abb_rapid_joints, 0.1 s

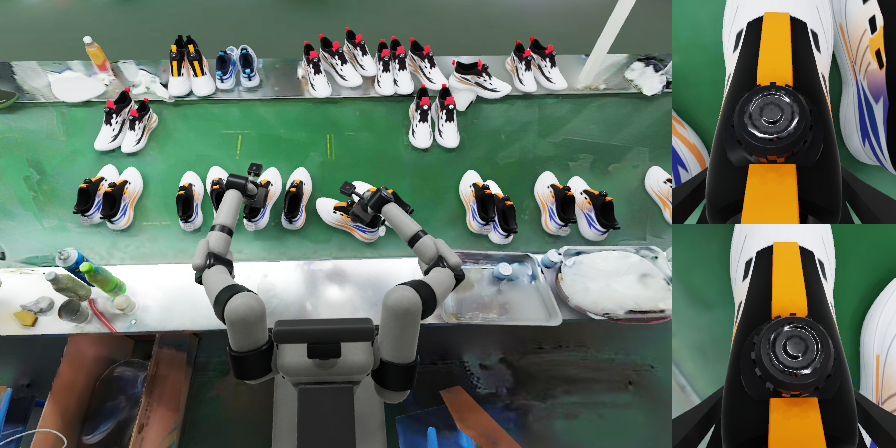R joints -38 33 -40 -94 8 61 -45, 533 -130 77, 21 30 -93, 82 -57 0, 61. L joints -41 24 -23 -68 34 68 -10, 600 228 84, 36 -12 -93, -28 -96 2, 62. Camera -179 -4 1315, 48 -3 -88, -5 -100 1
T_ROB_R: MoveAbsJ [-38.2,32.7,-40.4,-94.0,8.4,60.5,-44.8], vmax, fine, tool0;
T_ROB_R: g_MoveTo 61.2;
T_ROB_L: MoveAbsJ [-40.8,23.8,-22.7,-67.9,34.1,68.0,-9.8], vmax, fine, tool0;
T_ROB_L: g_MoveTo 61.8;

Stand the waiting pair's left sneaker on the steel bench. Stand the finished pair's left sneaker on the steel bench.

T_ROB_R: MoveAbsJ [-41.7,35.7,-43.4,-97.4,8.5,58.3,-49.5], vmax, fine, tool0;
T_ROB_R: g_MoveTo 20.3;
T_ROB_L: MoveAbsJ [-38.6,30.6,-21.1,-78.6,41.0,73.4,-5.2], vmax, fine, tool0;
T_ROB_L: g_MoveTo 21.5;
